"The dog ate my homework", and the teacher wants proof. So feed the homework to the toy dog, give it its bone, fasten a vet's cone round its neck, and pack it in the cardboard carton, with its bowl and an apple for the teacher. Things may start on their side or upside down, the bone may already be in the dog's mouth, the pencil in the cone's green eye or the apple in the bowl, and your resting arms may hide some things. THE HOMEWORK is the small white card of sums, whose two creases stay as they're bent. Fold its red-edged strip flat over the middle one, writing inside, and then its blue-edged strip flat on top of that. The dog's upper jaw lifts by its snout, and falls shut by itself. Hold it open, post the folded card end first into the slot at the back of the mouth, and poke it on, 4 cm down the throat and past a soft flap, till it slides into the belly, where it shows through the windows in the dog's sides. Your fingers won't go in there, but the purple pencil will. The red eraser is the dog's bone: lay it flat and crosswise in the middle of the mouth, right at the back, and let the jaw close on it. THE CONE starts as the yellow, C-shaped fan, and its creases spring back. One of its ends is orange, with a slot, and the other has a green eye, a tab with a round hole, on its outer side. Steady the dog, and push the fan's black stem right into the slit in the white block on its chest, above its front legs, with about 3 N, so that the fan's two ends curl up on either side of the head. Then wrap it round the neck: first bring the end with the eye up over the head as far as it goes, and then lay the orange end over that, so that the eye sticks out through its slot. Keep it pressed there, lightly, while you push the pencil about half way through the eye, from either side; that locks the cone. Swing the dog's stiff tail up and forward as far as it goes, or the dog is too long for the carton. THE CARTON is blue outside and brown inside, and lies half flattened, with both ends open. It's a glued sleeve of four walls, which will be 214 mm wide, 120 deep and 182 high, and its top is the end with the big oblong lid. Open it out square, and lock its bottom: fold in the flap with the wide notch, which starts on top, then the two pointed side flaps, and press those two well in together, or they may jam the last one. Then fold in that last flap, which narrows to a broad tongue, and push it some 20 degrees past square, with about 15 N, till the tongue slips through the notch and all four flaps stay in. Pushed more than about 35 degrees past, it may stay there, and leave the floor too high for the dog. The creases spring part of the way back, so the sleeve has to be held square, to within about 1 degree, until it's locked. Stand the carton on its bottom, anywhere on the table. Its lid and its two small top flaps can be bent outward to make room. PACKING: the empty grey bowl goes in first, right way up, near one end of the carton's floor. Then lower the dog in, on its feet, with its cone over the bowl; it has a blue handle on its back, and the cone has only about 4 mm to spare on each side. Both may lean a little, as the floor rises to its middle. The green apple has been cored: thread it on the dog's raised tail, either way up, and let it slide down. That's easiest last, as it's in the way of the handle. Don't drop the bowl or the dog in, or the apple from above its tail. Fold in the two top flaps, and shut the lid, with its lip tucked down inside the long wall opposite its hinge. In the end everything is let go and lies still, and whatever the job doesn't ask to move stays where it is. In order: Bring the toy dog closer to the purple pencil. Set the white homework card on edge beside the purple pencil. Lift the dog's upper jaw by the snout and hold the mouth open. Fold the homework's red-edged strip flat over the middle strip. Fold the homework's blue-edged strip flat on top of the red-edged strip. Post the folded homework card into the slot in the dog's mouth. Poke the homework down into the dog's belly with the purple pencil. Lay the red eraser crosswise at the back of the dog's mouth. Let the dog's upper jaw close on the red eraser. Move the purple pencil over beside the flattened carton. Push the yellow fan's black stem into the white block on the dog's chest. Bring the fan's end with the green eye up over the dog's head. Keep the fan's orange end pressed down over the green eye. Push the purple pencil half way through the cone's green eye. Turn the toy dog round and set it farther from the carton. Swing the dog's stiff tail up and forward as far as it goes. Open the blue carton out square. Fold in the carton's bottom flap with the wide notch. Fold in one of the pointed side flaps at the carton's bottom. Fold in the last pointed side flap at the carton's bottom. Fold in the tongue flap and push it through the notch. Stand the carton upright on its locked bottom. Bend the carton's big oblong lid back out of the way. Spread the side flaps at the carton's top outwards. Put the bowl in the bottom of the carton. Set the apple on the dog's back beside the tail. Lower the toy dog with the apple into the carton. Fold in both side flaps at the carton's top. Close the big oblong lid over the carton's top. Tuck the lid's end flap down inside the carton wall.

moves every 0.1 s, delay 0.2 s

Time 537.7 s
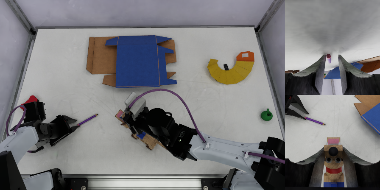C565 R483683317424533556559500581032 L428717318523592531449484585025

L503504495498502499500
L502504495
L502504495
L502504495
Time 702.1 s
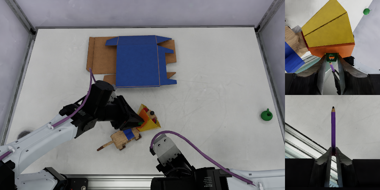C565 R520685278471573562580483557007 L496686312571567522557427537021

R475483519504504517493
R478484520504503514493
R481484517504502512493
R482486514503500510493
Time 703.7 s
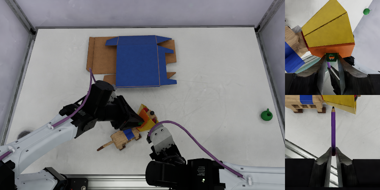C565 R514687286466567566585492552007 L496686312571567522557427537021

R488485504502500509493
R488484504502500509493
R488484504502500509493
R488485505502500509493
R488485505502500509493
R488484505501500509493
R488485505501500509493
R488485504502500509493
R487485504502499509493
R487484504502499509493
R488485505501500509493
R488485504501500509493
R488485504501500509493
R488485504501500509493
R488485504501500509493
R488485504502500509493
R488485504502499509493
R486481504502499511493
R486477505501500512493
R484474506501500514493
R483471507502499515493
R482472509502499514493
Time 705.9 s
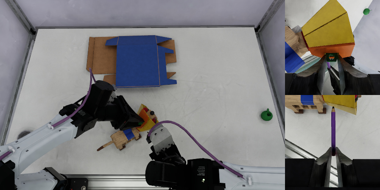C565 R513687286466567566585492552007 L496686312571567522557427537021

R481474511502499513493
R482476510502499512493
R481478510502499512493
R480479511502498511493
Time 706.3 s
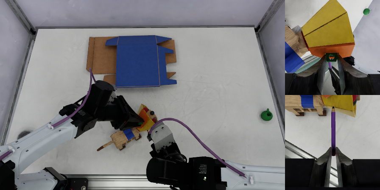C565 R513686288465566566585494552007 L496686312571567522557427537021

R480479510502498511493
R482479508502498511493
R482479506502498511493
R483478505502499511493
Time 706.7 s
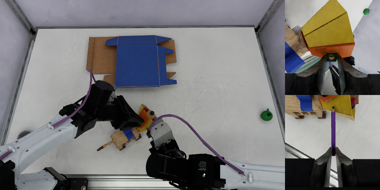C565 R512686290465566566586494552007 L496686312571567522557427537021

R483478505502499511493
R483478504502499511493
R484478505502499511493
R484478505502499511493
R484478505502499511493
R484478505502499511493
R484478505502499511493
R484479504502499510493
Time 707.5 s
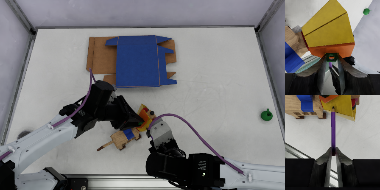C565 R512686290464566566585495552007 L496686312571567522557427537021

R486480504502499510493
R486480504502499509493
R486480504502499509493
R487480504502500509493
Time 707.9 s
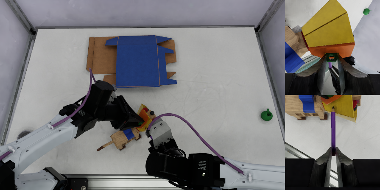C565 R511686290463566565585496553007 L496686312571567522557427537021

R487480504502500509493
R487480504502500509493
R487480504502500509493
R487480504502500509493
R487480505502500509493
R488482504502500509493
R492486503502500507493
R495490502501500505493
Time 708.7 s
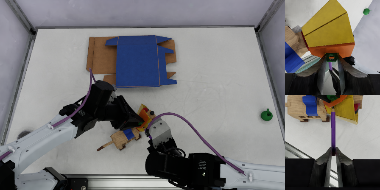C565 R510684290461564566585498553007 L496686312571567522557427537021

R496492502501500504493
R497492502501500503493
R497492501501500503493
R497493503501500503493
R497494505
R498494507501499502493
R498495507
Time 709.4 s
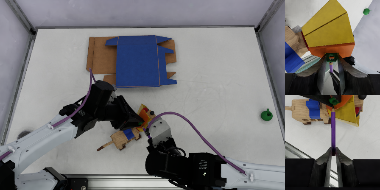C565 R509683290460563566585500553007 L496686312571567522557427537021

R497495505
R496495502
R496496501
R497496500
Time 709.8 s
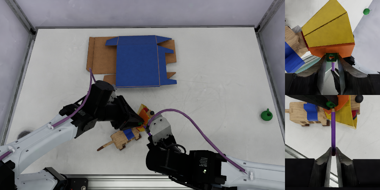C565 R509682292460563566585499552007 L496686312571567522557427537021

R497496501
R497496501
R497496501
R498496501
R498496500
R498496501
R498496501
R498496501
R498496500
R497496500
R498496500
R498496500
R498497500
R498497500
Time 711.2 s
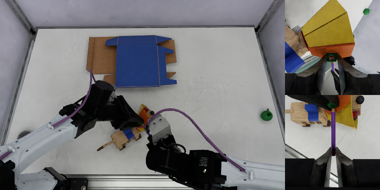C565 R508682292459563566585500553007 L496686312571567522557427537021

R498497500
R499497500
R499497500
R499497500
R499498500
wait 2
R500500500500500500493
R501502500500500499493
R501504499
R502506499500500497493
R502506499
R503505500
R503505500
R503505500
R503506500
R503505500
R503505500
R503505500
R503505500
R503505500
R503505500
R503504500
R503503500
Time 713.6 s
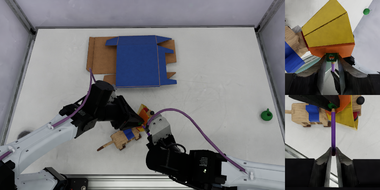C565 R508682292459563566585500553007 L496686312571567522557427537021

R502503500
R502502500
R502502500
R502501500
R502501500
R502501500
R502501500
R502501500
R502501500
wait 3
R500501503
R499501505
R497501507
R495501509
R493499510
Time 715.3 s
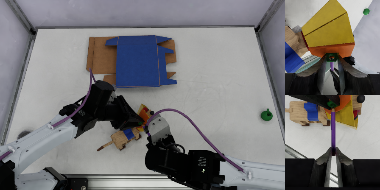C565 R509683292460564566585498553007 L496686313571567522557427537021

R493499512
R495499509
R495499509
R495499509
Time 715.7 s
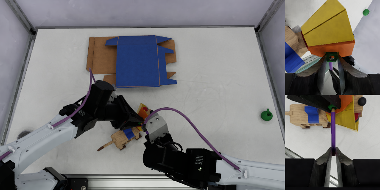C565 R507683294460563567585498553007 L496686313571567523557427537021

R495499508
R494499509
R494500509
R495499508
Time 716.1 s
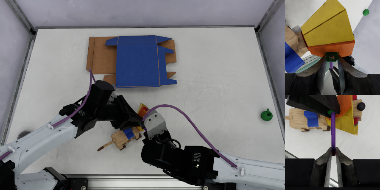C565 R506683296460563567585497553007 L496686313571567523557427537021

R494499509
R494499509
R494499509
R494499509
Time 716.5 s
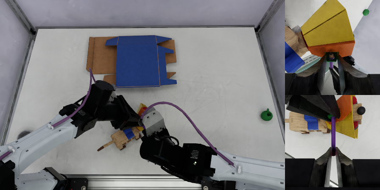C565 R505683298461563567585497553007 L496686313571567523557427537021

R494499509
R494499509
R494499510
R494499510
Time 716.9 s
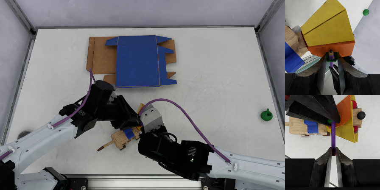C565 R504683300461563567585497552007 L496686313571567523557427537021

R494499509
R494499509
R494499510
R494498509
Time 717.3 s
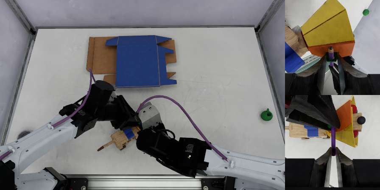C565 R502683302461563567585497552007 L496686313571567523557427537021

R495498507
R496498505
R497498504
R497498504
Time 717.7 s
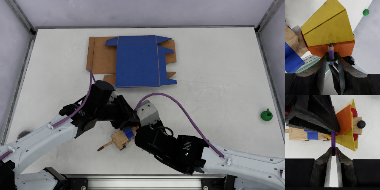C565 R502684304461563567585497552007 L496686313571567523557427537021

R497498504
R497498504
R497498503
R498499502
R499499501
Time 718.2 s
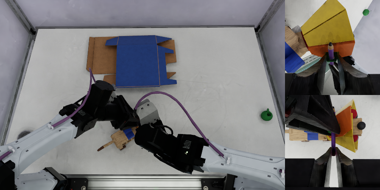C565 R501684304461564566585498553007 L496686313571567523557427537021

hold
hold
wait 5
R503493494500500501525 L493495497500500500514
R507487487500500501525 L486489495500499500514
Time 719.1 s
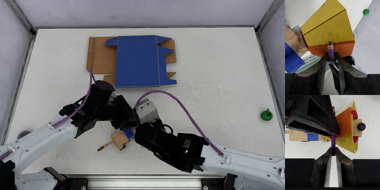C565 R501683305460564566585498553007 L496686313571567523557427536021

R509483484500499501522 L480485495500500500512
R510477483500497501500 L476483495
R504477487500494501500 L475493498498503499500
R500479492500490499500 L474501501497506499500
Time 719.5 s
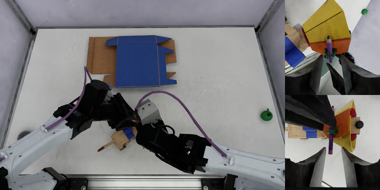C565 R503682303461565565584497554031 L493683313571566525557425534034

R495483495499484497500 L470509504499512497500
R494485496498478495500 L466514505500518495500
R492486498498474494500 L464520500501523493500
R490487497498471493500 L464521495502527491500
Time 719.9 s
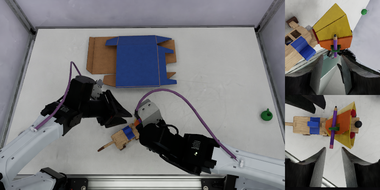C565 R503677302456566561578495562031 L482683316573565523558424530034

R488490495497469493500 L468517489504530489500
R488494494497468492500 L471513486506531487500
R489496493496467492500 L474512481506531486500
R489496492496467492500 L476513476506531486500
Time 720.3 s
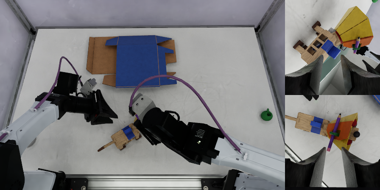C565 R502674304448569551564492576031 L471692317578562510560422519034

R488495492496467493500 L479512471505530486500
R488496491496467493500 L481512469505529486500
R490498490496467493500 L484510466504527486500
R491498490496467493500 L487509465502525486500
